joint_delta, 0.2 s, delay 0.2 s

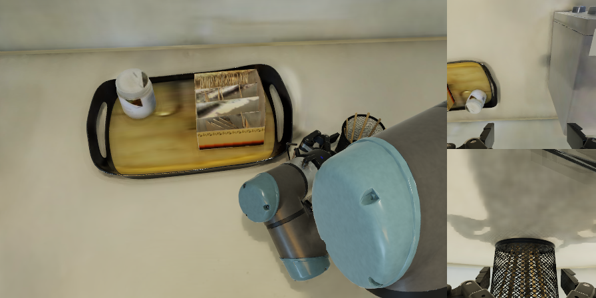R joints 118 -50 125 -190 -152 63, 504 -250 40, 58 -69 -42, 76 65 -1, 87. L joints 73 -126 111 -102 -82 -15, 372 464 424, 48 0 -88, 0 100 0, 88. Camera 0 0 855, 53 3 -85, 1 -100 -2

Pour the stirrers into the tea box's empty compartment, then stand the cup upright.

R492511498479503486501
